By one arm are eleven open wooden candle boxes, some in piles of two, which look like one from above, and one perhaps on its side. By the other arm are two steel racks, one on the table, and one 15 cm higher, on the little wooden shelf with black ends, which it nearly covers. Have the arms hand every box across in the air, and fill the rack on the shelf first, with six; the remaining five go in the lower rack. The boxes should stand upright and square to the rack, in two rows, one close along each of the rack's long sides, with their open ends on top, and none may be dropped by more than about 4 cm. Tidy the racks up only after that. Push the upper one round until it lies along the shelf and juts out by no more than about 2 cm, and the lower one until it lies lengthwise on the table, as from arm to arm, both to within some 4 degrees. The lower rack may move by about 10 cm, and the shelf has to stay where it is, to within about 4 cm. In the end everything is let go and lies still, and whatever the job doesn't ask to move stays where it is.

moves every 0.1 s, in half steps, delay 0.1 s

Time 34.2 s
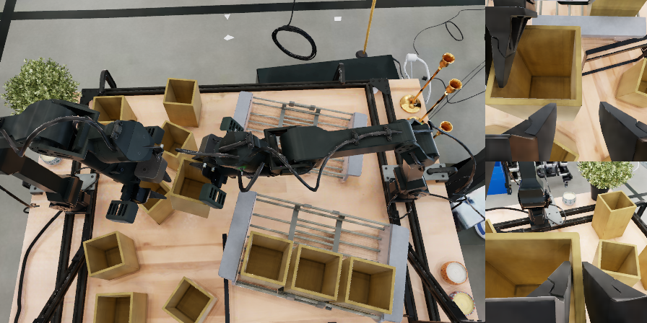C568 R474679322419555519522499598006 L462672305551586489479500402029

R527416487508448498495 L473542551500456502500
R549422477508438492495 L487552551500452500500
R570442468507436488495 L493556550502452500500
R601480453507432482495 L497558550502452500500
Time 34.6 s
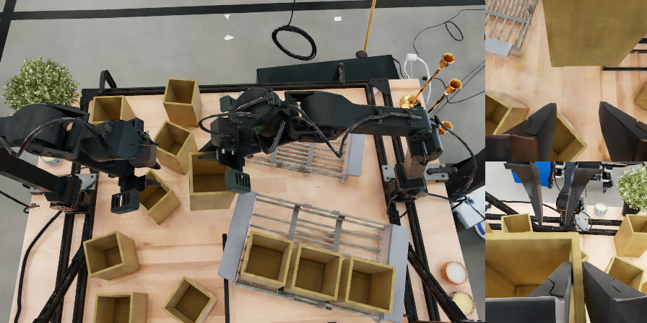C568 R481665319419558491486496599006 L457680315551586504508500400029

R623498446507430482495 L499558550502452500500
R631512441505434484495 L501560548500452498500
R633516439505438488495 L499560548500452498500
R631520439502442492495 L501560550502450498500
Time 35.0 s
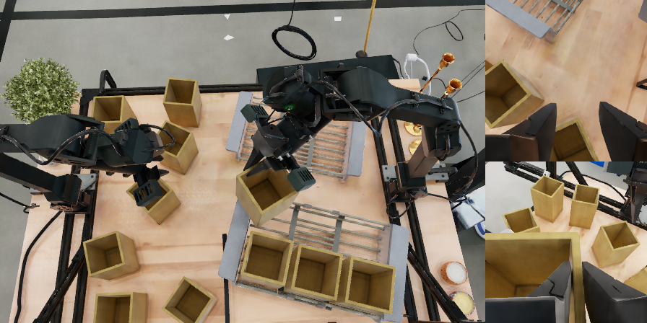C568 R505663309437566459443497582006 L457692325547585522541501409029

R630518435500444494495 L501558550502452498500
R630518433498446496495 L501560548502452496500
R630518433498446498495 L499562548500452496500
R625516436498448498495 L499562548500452498500
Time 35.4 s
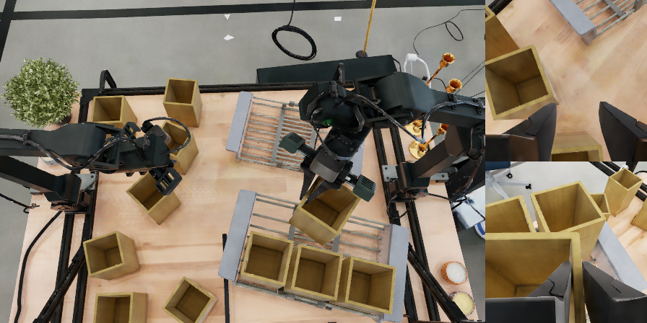C568 R532666296460567438416500554006 L457703335539584538569501427029

R619516440498452496495 L499562548502452498500
R588512457498464496495 L500550538502462498500
R558508471498476498495 L501538528502472498500
R525504489500490500495 L499520514500486500500
